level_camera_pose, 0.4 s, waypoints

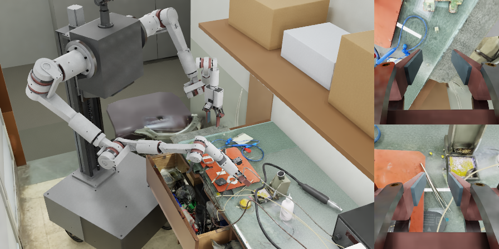R 242 1234 1392, 61 77 17, 35 -7 -93, 36. L 125 1199 1771, 1 100 0, -77 0 64, 48. Camera 1292, 0 56 83, 100 0 0
R561809598561577517535493407036 L531800693501600500423500564048

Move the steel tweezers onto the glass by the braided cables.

R556815594558577526540501408037 L530800692500600500424500565049
